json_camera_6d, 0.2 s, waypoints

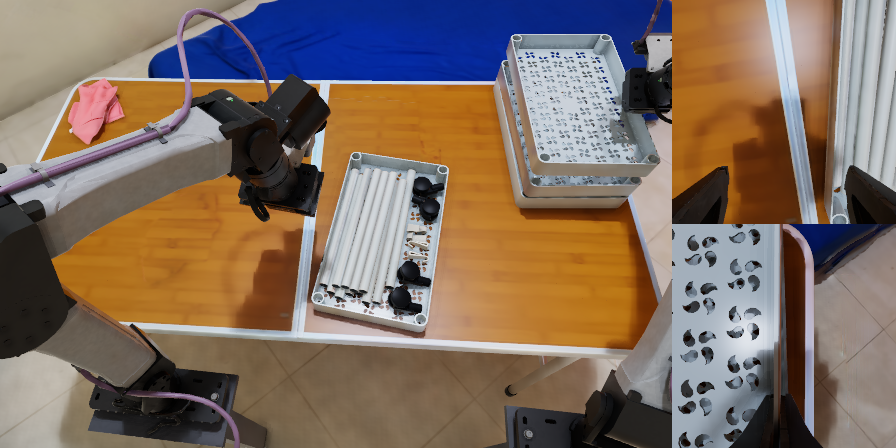R 527 -218 799, 6 -1 100, 100 3 -6, 2. L -71 -37 699, 11 24 97, 97 17 -15, 60. Camera 731, -5 -50 -87
{"right": {"position": [0.527, -0.218, 0.799], "rotation": [0.025, -1.000, -0.008, 0.998, 0.025, -0.062], "gripper": 0.002}, "left": {"position": [-0.071, -0.037, 0.699], "rotation": [0.204, -0.955, 0.214, 0.973, 0.173, -0.152], "gripper": 0.060}}

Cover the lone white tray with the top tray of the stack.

{"right": {"position": [0.525, -0.230, 0.780], "rotation": [0.022, -0.999, -0.026, 0.998, 0.023, -0.059], "gripper": 0.000}, "left": {"position": [-0.116, -0.051, 0.672], "rotation": [0.214, -0.964, 0.157, 0.969, 0.190, -0.156], "gripper": 0.060}}
